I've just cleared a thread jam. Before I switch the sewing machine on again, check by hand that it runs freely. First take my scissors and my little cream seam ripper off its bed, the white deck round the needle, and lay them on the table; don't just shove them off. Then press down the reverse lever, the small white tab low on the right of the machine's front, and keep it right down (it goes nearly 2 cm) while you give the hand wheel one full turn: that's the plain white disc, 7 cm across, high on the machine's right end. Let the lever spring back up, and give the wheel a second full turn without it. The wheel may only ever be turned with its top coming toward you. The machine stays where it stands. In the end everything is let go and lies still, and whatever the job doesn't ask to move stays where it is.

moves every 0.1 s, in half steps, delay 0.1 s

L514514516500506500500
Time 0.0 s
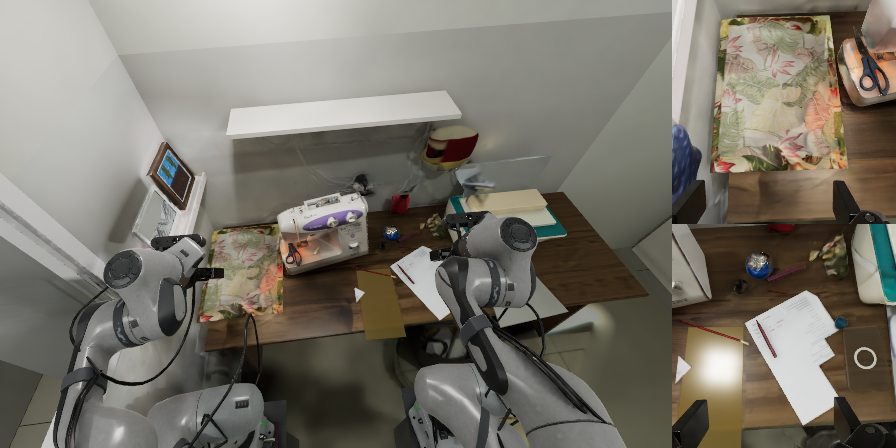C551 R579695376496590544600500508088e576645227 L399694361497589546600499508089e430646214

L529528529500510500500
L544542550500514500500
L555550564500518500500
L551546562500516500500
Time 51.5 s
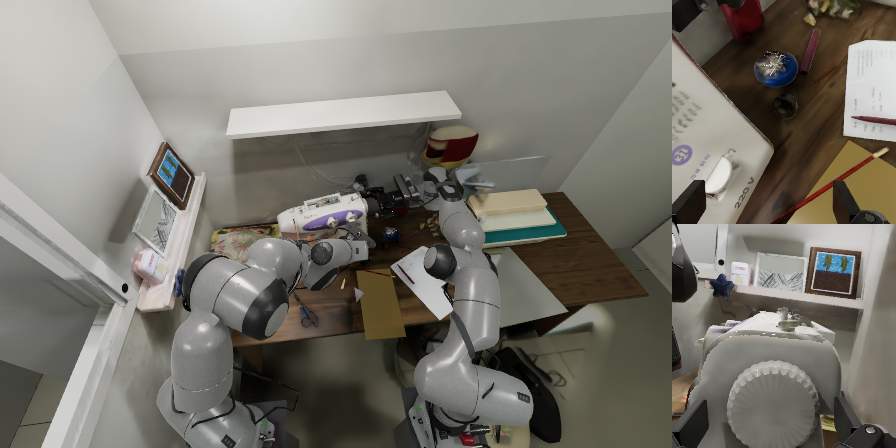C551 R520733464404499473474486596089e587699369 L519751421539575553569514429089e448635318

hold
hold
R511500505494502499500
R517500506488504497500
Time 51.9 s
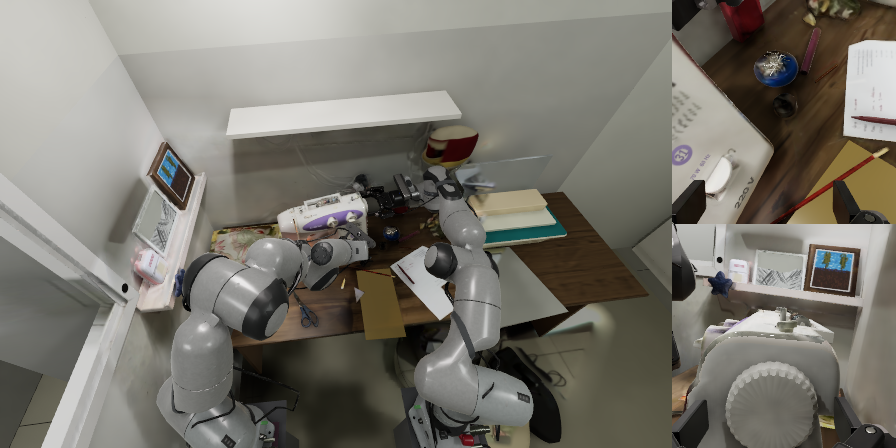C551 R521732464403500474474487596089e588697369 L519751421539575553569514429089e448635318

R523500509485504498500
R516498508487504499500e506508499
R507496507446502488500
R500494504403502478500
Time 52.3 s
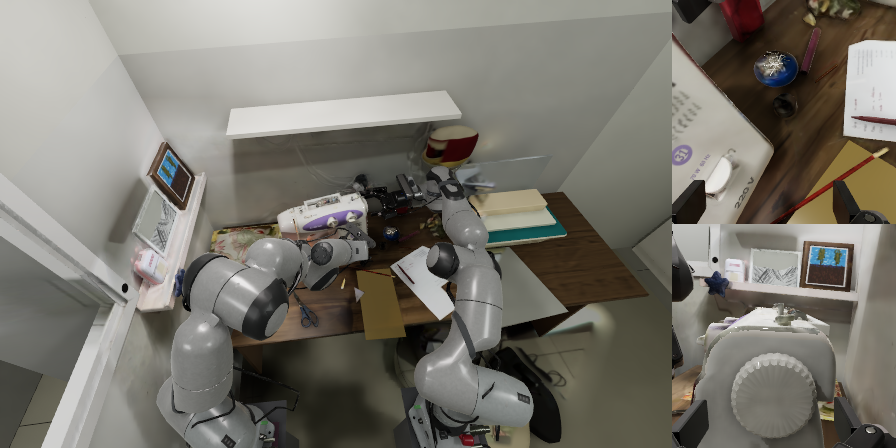C551 R524733465403501476476496597089e589697368 L519751421539575553569514429089e448635318

R495492504372500471500
R493490503357500469500
R490492501351500467500
R491490499347498467500
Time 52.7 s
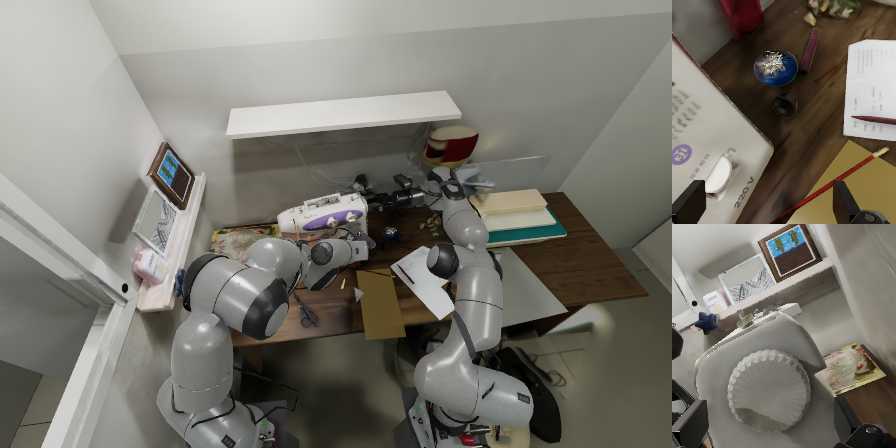C551 R525734465403501477482559579089e589697368 L519751421539575553569514429089e448636318

R490490496345498466500
R491490495344498468500
R491488495344498468500
R491488495344498468500
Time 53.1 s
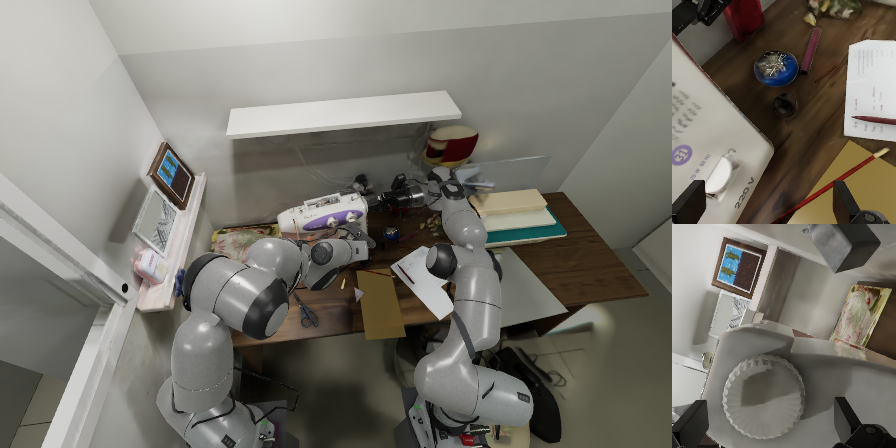C551 R525734466402501478498599515089e589697368 L519751422539575553569514429089e448636318

R490488494344498468500
R488490493344496468500
R488490493344496468500
R486490492344496468500
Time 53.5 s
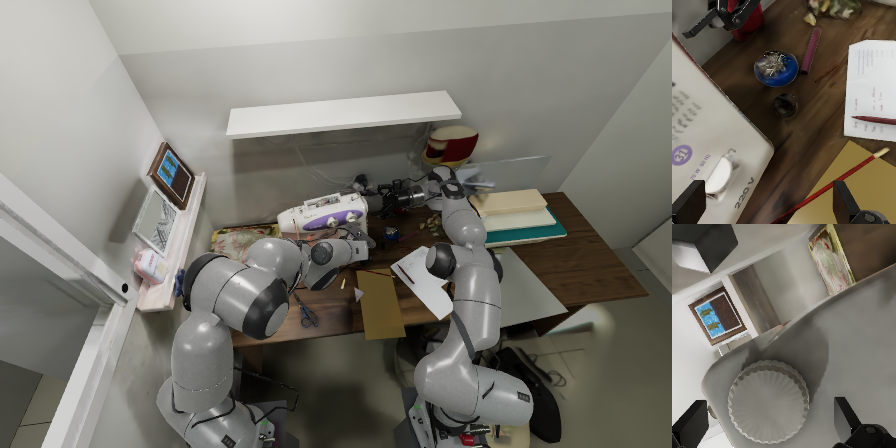C551 R525734466402501479514581442089e588696368 L519751422539575553569514429089e448636318

R488490493342496467500
R486490492342498467500
R486488492342498467500
R486488492341498468500
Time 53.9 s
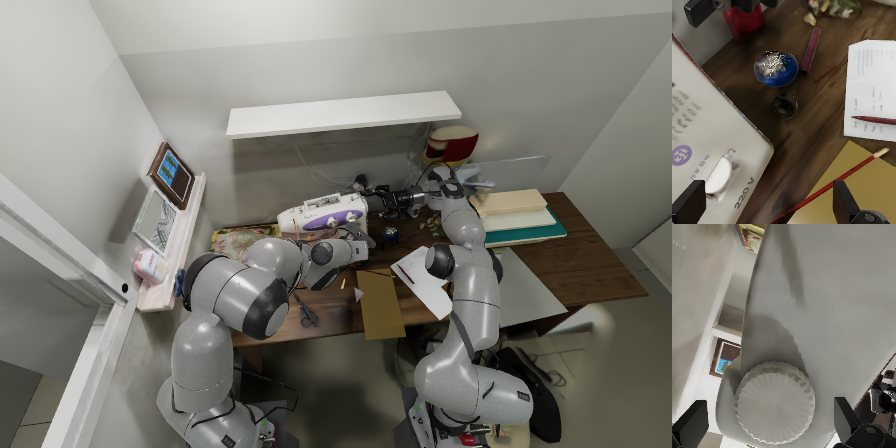C551 R525734466402502479521505402089e588695368 L519751421539575553569514429089e448636318

R486488492341496468500
R485490491341496468500
R478490489376494476500
R472490488412494483500
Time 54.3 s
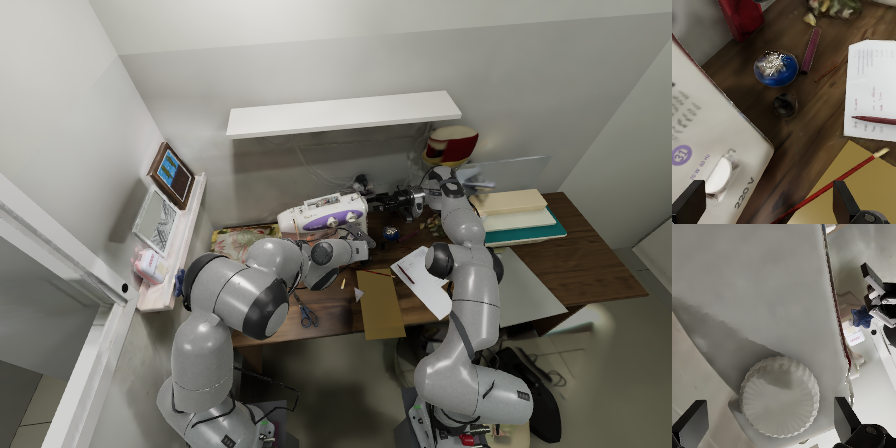C551 R526733466402502479516443419089e588694368 L519751422539575553569514429089e448636318

R466490486441492490500
R468490487461492495500
R470490488471492498500
R474490489475492499500
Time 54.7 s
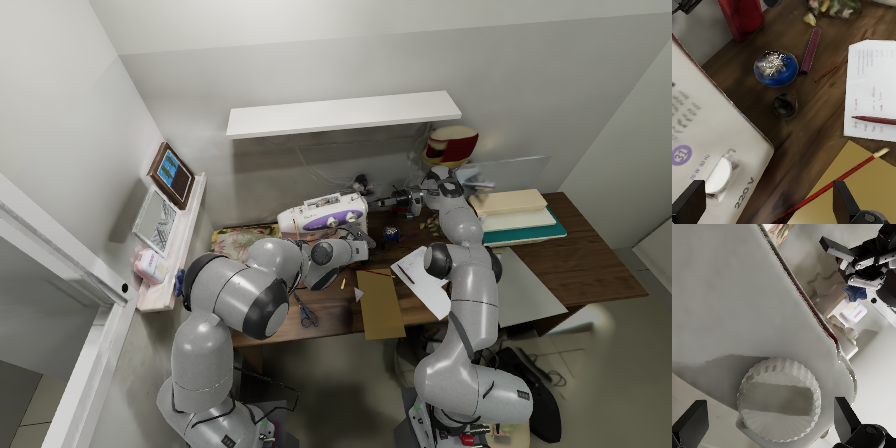C551 R523733465403502477514425435089e587694369 L519751422539575553569514429089e448636318

R477490491481494500500
R481490493487494502500
R484490492489494503500
R484490492492494502500
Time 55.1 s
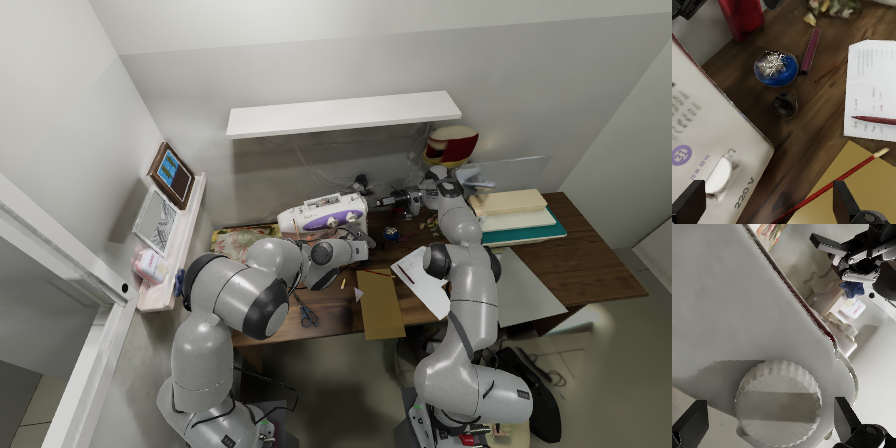C551 R522733465403502476513423438089e586694369 L519751422539575553569514429089e448636318

R484490492493494503500
R484490492493494503500
R486492496494496501500
R489498498
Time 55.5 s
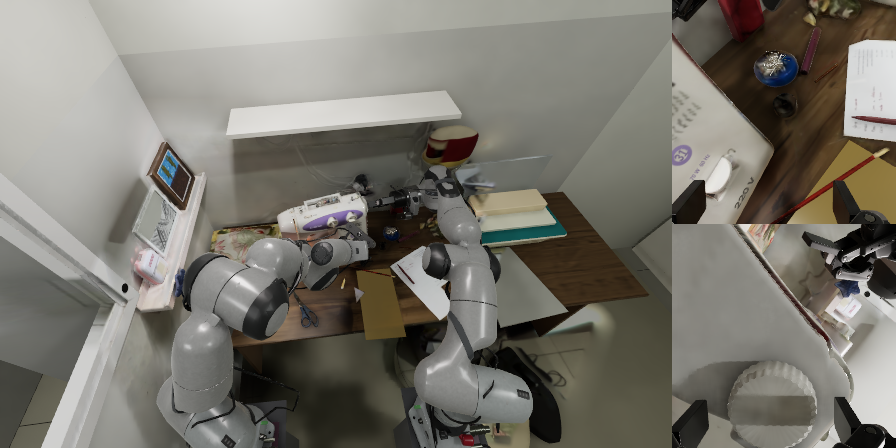C551 R521732464403501475515421440089e586694369 L519751422539575553569514429089e448636318

R496500502
hold
R503504502
R503506502
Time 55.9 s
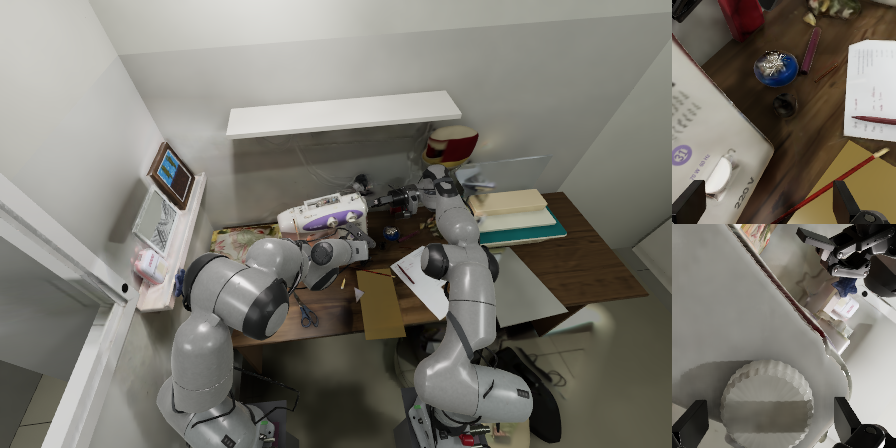C551 R520732464403501474515421441089e585695369 L519751422539575553569514429089e448636318

R502504501
hold
hold
hold
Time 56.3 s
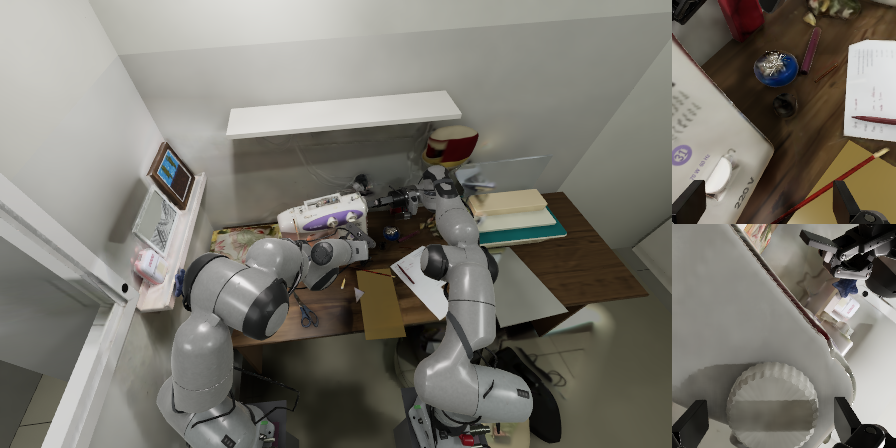C551 R520733464403501474515421441089e585696369 L519751422539575553569514429089e448636318

R497496501
R494494499
R494496499499500502464
R494496499499500502464
R494496499499500502467
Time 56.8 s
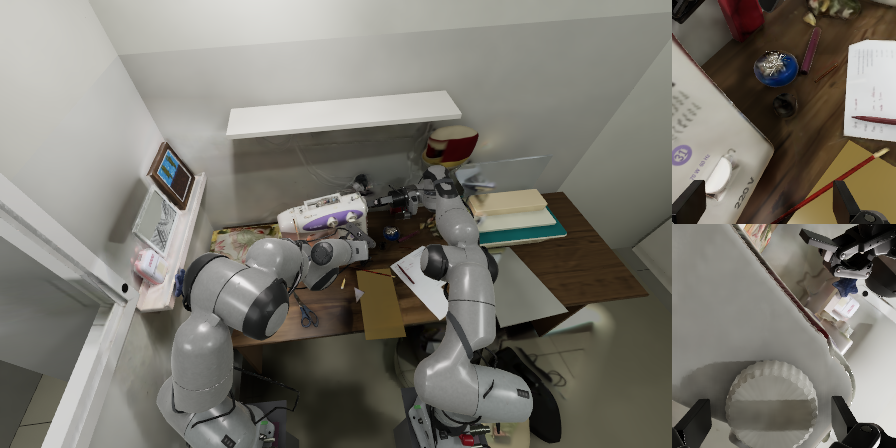C551 R520732464403501474515421441071e585696369 L519751422539575553569514429089e448636318

R494498499500500500476
R497498498500500500486
R495498497500500500490
R495498497500500500490
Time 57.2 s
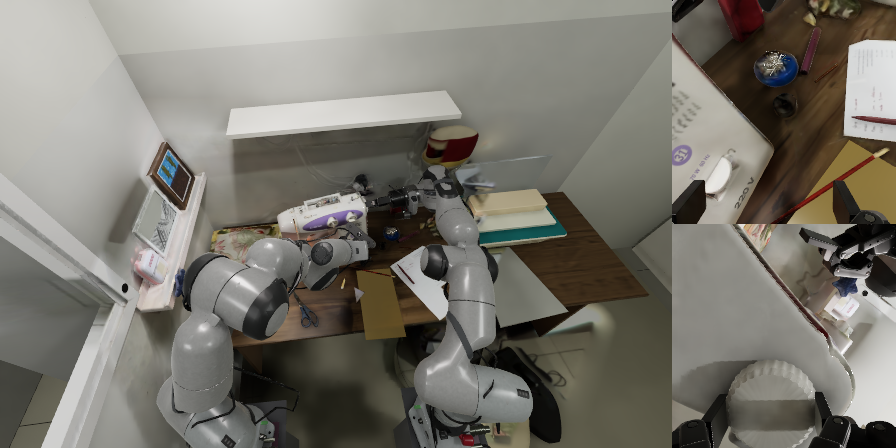C551 R520732464403501474515421441062e585696369 L519751422539575553569514429089e448636318

R495498497500500500490
R495498497
R495498497
R495498497
R495498497
R495498497522500506490
R495498497545500514490
R495498497586500524490
R495498497617500532490
R495498497633500535490
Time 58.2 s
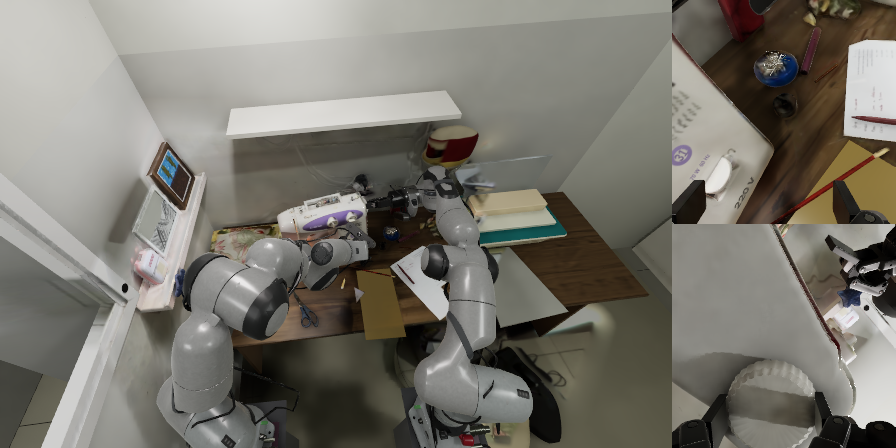C551 R520732464403499475523455414062e585696369 L519751422539575553569514429089e448636318

R497498498605500524490
R497498498611500526490
R496498500623500529490
R496498500637500532490
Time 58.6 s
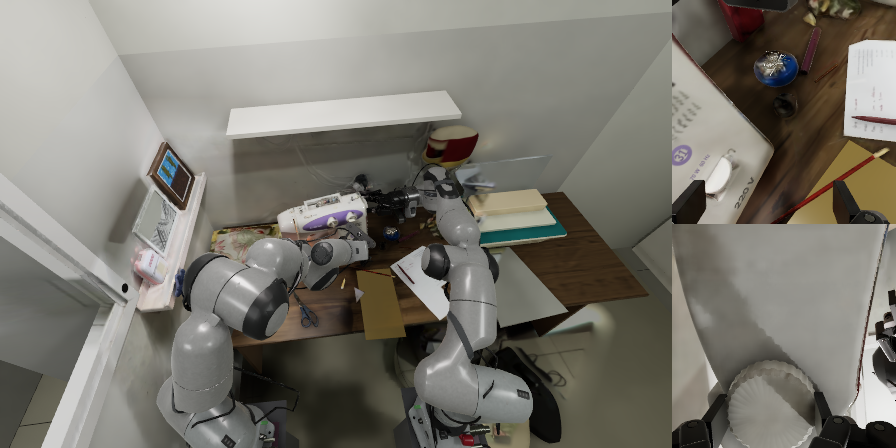C551 R520732464403499475525505403062e586696369 L519751422539575553569514429089e448636318

R496498500605500524490
R496498500610500527490
R496498500622500530490
R496498500642500536490
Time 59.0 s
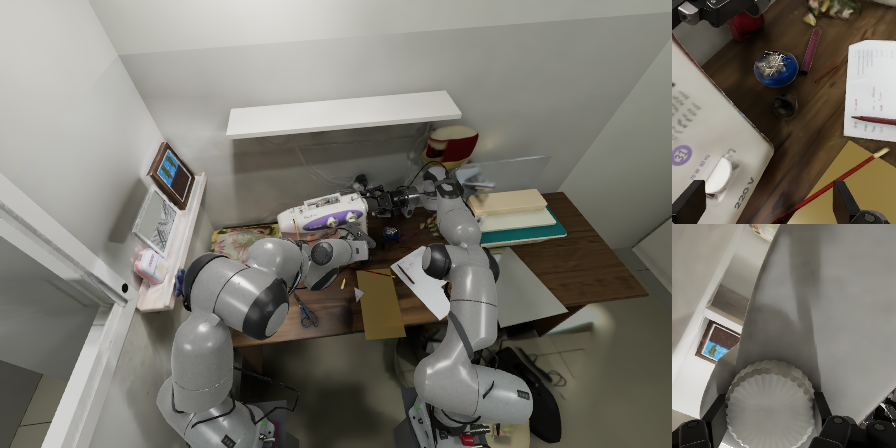C551 R520732464403499475517569429062e586696369 L519751422539575553569514429089e448636318

R496498500644500537490
R496498500610498527490
R497498501614498528490
R497496501628498529490
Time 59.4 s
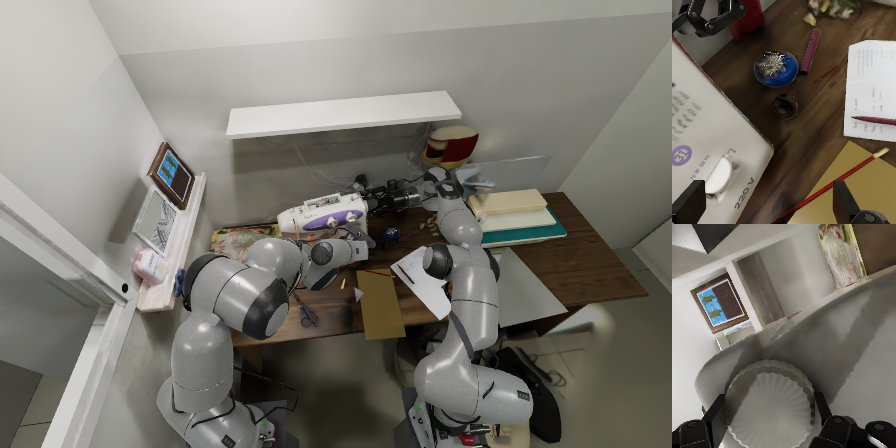C551 R520732464403498476504597474062e587696369 L519751422539575553569514429089e448636318

R497496501646498533490
R497496501650498535490
R496496502614498525490
R496496502617498527490e503514499
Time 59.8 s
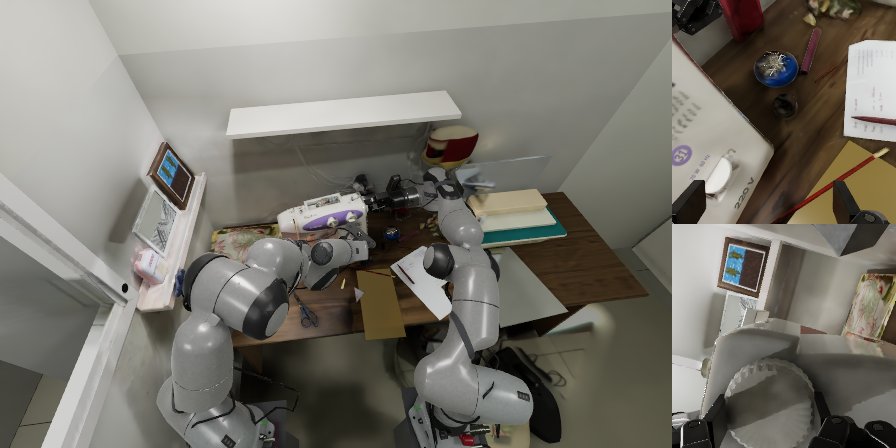C551 R520733463403497475490595529061e587696369 L519751422539575553569514429089e448636318

R500500500500500500490
R500500500500500500490
R500500500494500499490
hold
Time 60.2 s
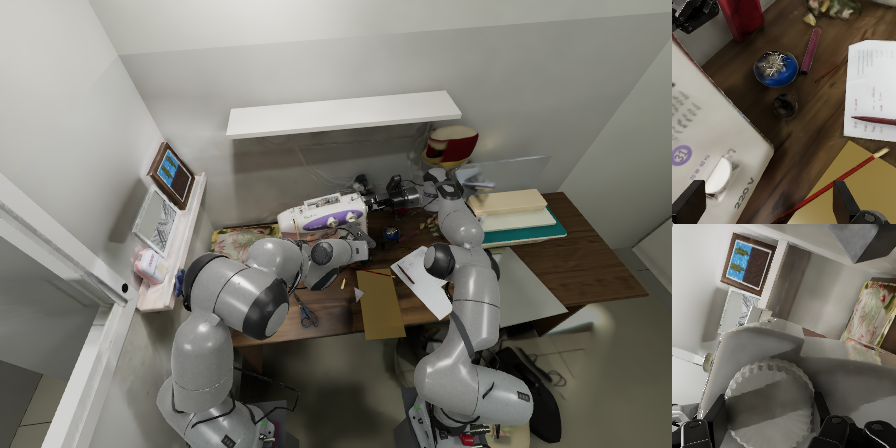C551 R520733463403497475489594533061e587697369 L519751422539575553569514429089e448636318

hold
R500500500504500500490
R501500503513500501490
R501498503528498503490
R501498503544498506490
R501498503562498510490
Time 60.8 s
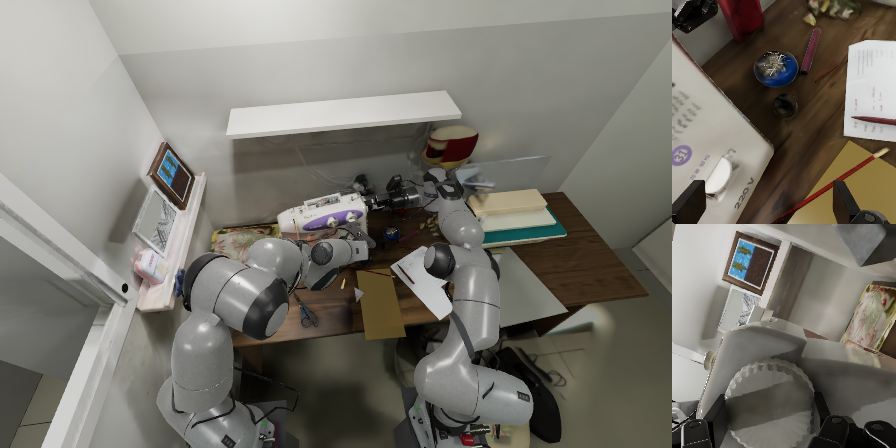C551 R520733463403497475486589543061e587697369 L519751422539575553569514429089e448636318

R501498503576498514490
R501498503590498518490
R501498503600498521490
R501498503606498523490
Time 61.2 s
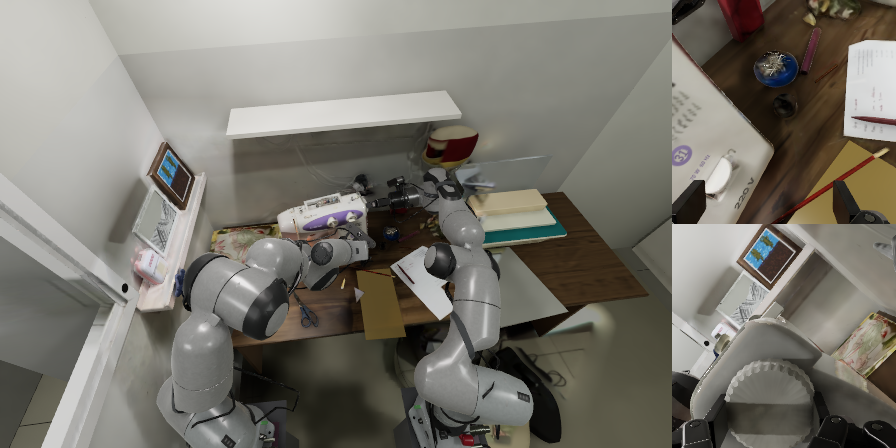C551 R520733463403497475480568571060e588697369 L519751422539575553569514429089e448636318

R501498503607498524490
R501498503606498523490
R500500500500500500490
R500500500500500500490
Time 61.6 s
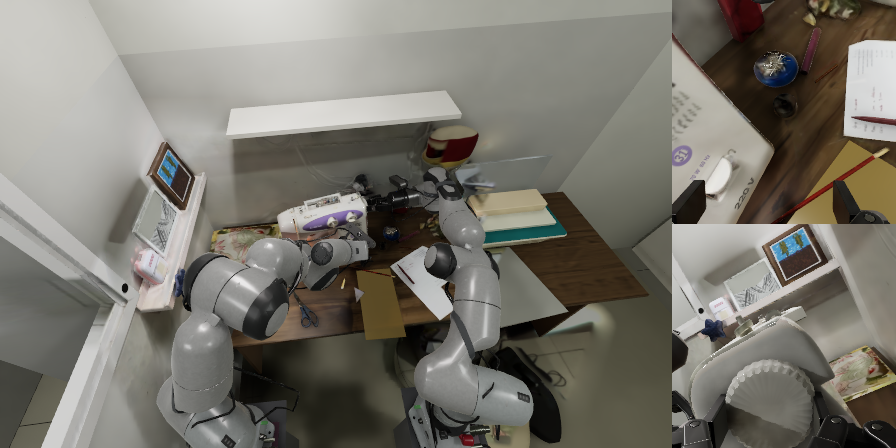C551 R520733464403498475476544587060e588697369 L519751422539575553569514429089e448636318

hold
hold
hold
R500500500498500499518
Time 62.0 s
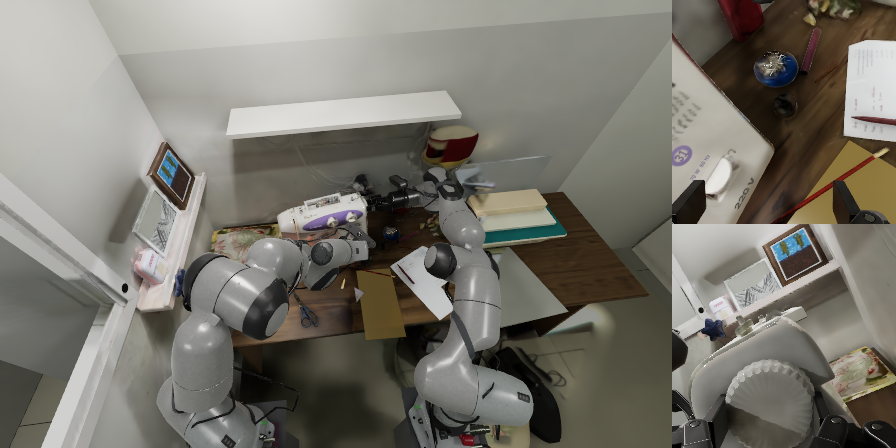C551 R520733464403498475476545586060e587697369 L519751422539575553569514429089e448636318

R500500500498500499518
R500500500498500499518
R504502500498500499509
R508504502
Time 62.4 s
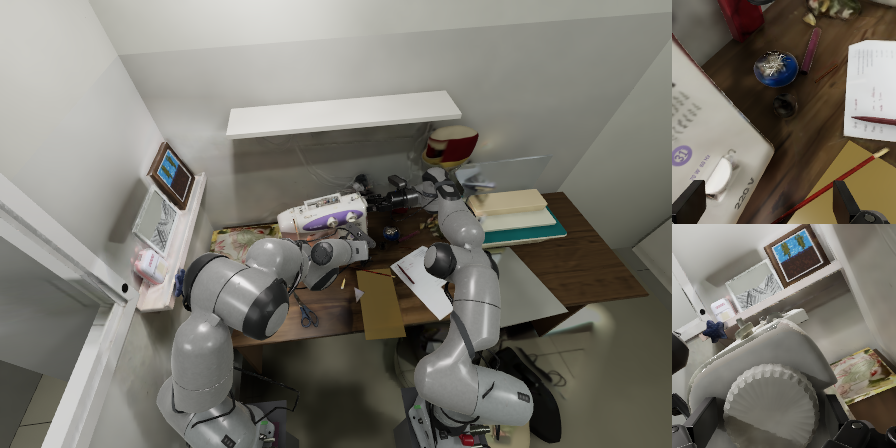C551 R519732463403497474476546586079e587697369 L519751422539575553569514429089e448636318

R511504502
R511504502
R511504502
R511504502
R508504502
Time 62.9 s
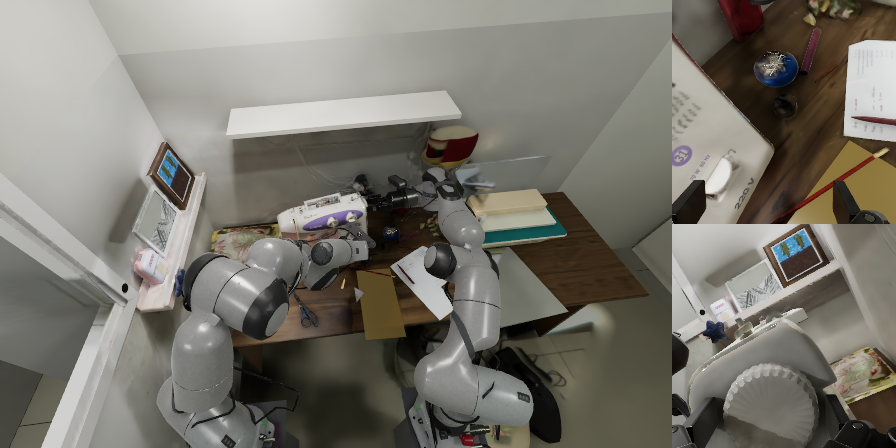C551 R520733463403497475476546585079e587697369 L519751422539575553569514429089e448636318

R506502501
R503498502502498497500
R504496505
R502498504
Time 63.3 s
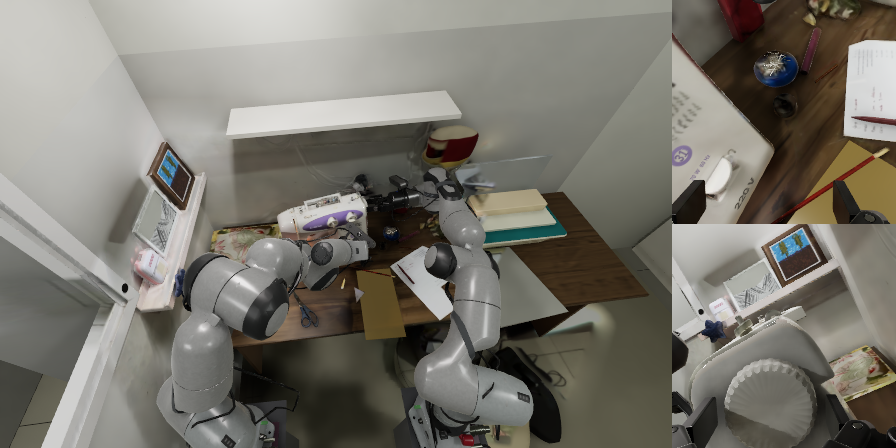C551 R521732464403498475477546585079e588697369 L519751422539575553569514429089e448636318

hold
R497506501
R496508500
R496510500
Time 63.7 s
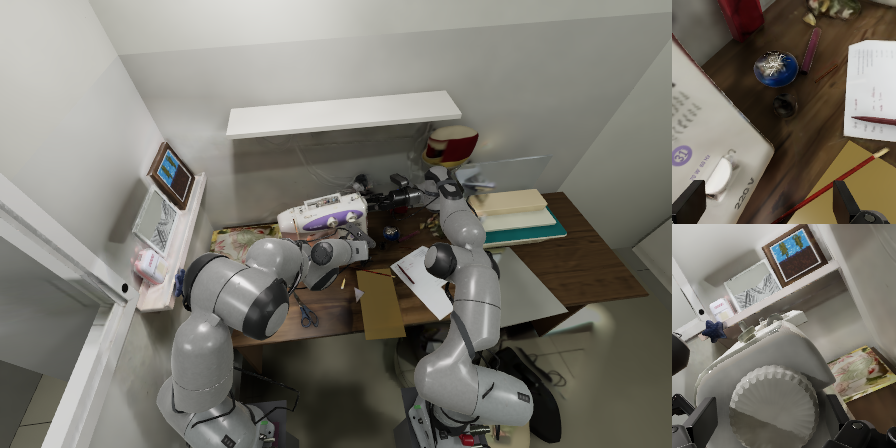C551 R521731464403498475477546585079e588698369 L519751422539575553569514429089e448636318

R496510500
R497508501
R499504502
R500502500
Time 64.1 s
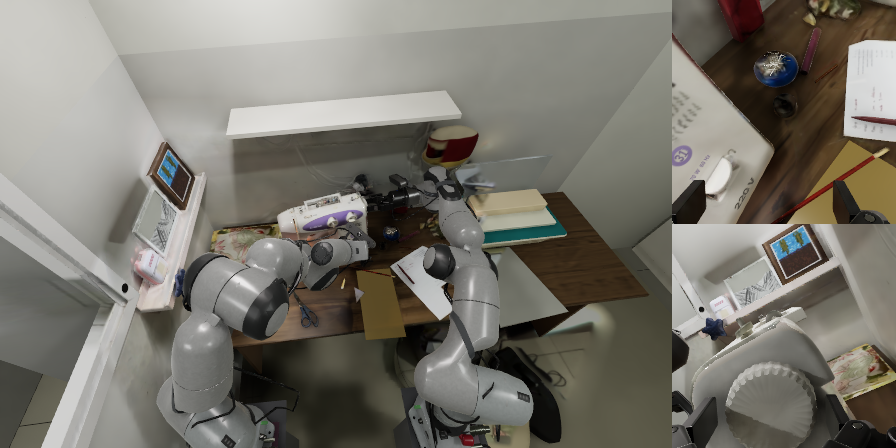C551 R520732464404499474476546585079e587699369 L519751422539575553569514429089e448636318

hold
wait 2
R503498499
hold
R503498499500500500474
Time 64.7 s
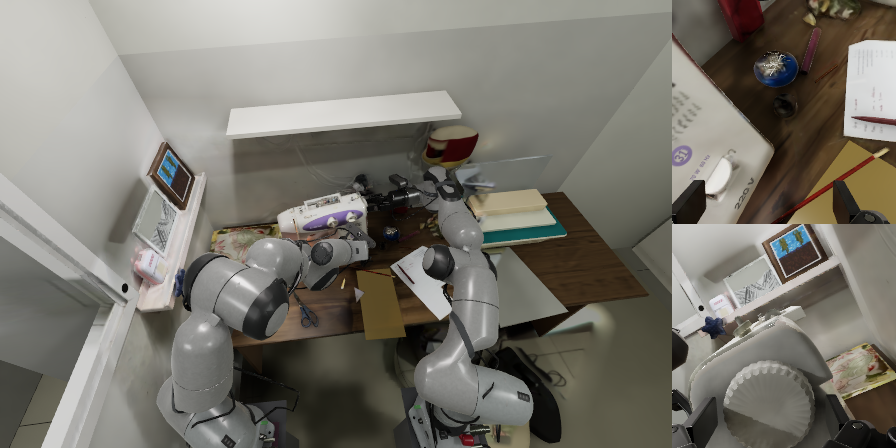C551 R520733464404499474476546586079e587700369 L519751422539575553569514429089e448636318

R503498499500500500474
R503498499500500500477
R503498499500500500487
R502500501500500500493
